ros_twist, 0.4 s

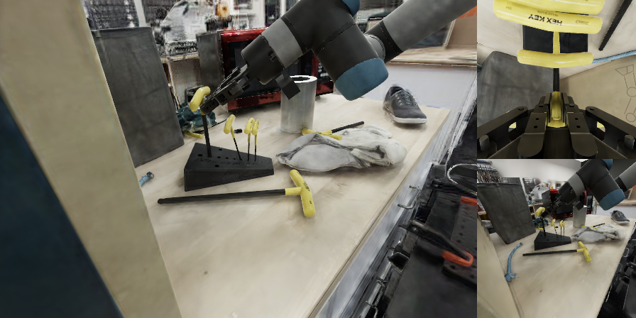R 676 362 163, 59 57 -57, -70 72 0, 13. Camera 295 643 293, 65 -59 -49, -70 -71 -7

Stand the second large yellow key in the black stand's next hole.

twist: {linear: {x: 0.001, y: 0.002, z: 0.000}, angular: {x: 0.00, y: 0.00, z: 0.00}}
gripper: {position: 0.000}
